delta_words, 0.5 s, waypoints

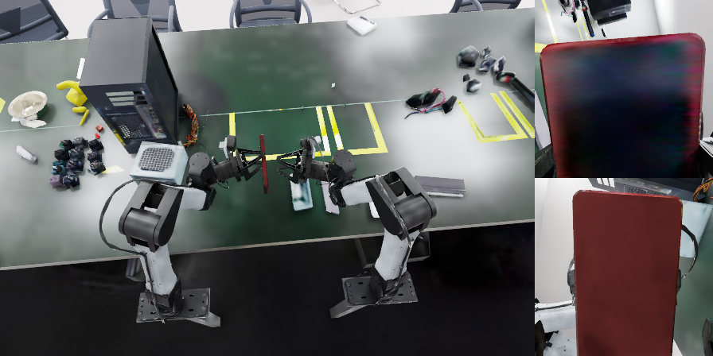R 29 751 485, -98 -5 18, -1 97 24, 97. L -36 750 502, 95 -5 32, 2 -97 -22, 81. Camera 946, -1 86 50, 100 2 0

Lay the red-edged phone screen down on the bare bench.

R left 32 down 5 near 15 tipnear 2 tipright 1 open 1 L right 0 close 42
